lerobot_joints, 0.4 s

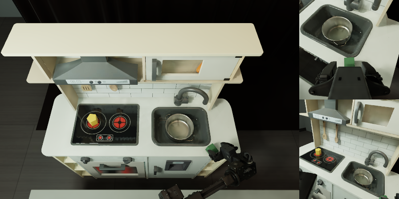R joints -65 10 4 42 80 -100, 231 -254 65, 59 29 -75, 44 -90 0, 50. Camera 0 0 837, 51 -2 -86, -3 -100 0
{"j1.pos": -65.2, "j2.pos": 9.7, "j3.pos": 4.4, "j4.pos": 41.8, "j5.pos": 80.3, "j6.pos": -100.4, "grip.pos": 99}

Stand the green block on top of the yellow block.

{"j1.pos": -65.7, "j2.pos": 10.7, "j3.pos": 3.5, "j4.pos": 40.5, "j5.pos": 81.4, "j6.pos": -101.7, "grip.pos": 100}
